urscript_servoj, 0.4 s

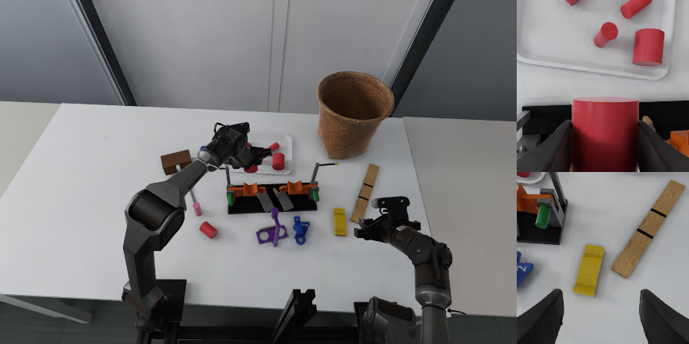R joints -11 45 -31 27 46 -39, 226 -278 187, 64 15 -75, 20 -98 -2, 59. L joints -31 108 -92 0 52 -40, 419 72 159, 38 -18 -91, 9 -97 23, 45. Camera -141 24 937, 56 2 -83, 6 -100 2
servoj([-0.1960, 0.7839, -0.5421, 0.4771, 0.8085, -0.6730]) # right
rq_move(105) # right
servoj([-0.5360, 1.8822, -1.6041, 0.0019, 0.9151, -0.6968]) # left
rq_move(139) # left

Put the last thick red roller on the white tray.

servoj([-0.2051, 0.7786, -0.5601, 0.4827, 0.8035, -0.6858]) # right
servoj([-0.4441, 2.1034, -1.9053, 0.0077, 1.0485, -0.5394]) # left
rq_move(255) # left
